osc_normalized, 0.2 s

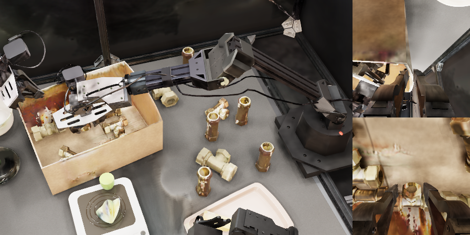R 214 100 20, 36 6 -93, -17 99 -1, 37. L 271 194 123, 14 -67 -73, 98 19 1, 6. Camera -609 108 1022, 61 -19 -77, -29 -96 0

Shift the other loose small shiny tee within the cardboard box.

[0.006, 0.005, 0.066, 0.004, -0.005, 0.001, -0.42, 0.000, 0.000, 0.003, 0.000, 0.000, 0.000, 1.00]
